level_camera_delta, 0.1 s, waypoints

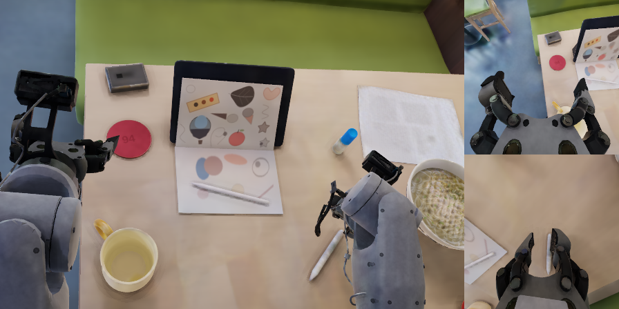R 428 796 331, 24 92 33, 81 0 -59, 33. L -101 618 350, 0 58 82, 100 0 1, 121. Camera 840, 20 85 48, 97 -23 0

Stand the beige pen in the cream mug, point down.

R500504489500500500499
